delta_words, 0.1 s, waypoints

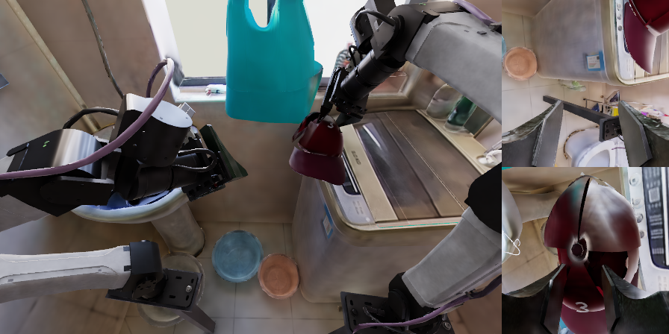R 184 310 449, -17 84 52, 92 33 -23, 39. L -54 318 274, 49 54 68, 78 -63 -6, 60. Camera 1034, -3 73 69, 100 3 0

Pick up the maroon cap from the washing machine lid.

R left 29 down 14 near 28 tipnear 7 cw 8 tipleft 4 close 38 L right 27 down 6 near 8 tipaway 3 ccw 7 tipright 9
